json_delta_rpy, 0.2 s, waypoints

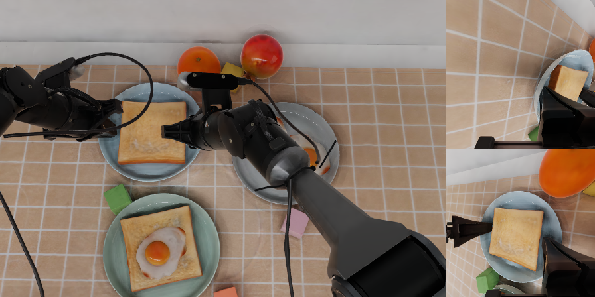R 447 55 21, 30 39 -87, 20 -92 -34, 0. L 449 203 18, 17 -39 -91, 21 -88 42, 0. Camera 157 -13 757, 34 2 -94, 5 -100 -1

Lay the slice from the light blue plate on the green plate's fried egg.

{"right": {"position": {"x": -5.4, "y": 16.0, "z": -1.2}, "rotation": {"roll": -1.1, "pitch": 0.4, "yaw": 0.5}}, "left": {"position": {"x": -1.8, "y": -19.6, "z": -2.9}, "rotation": {"roll": -0.4, "pitch": 0.4, "yaw": 1.3}}}
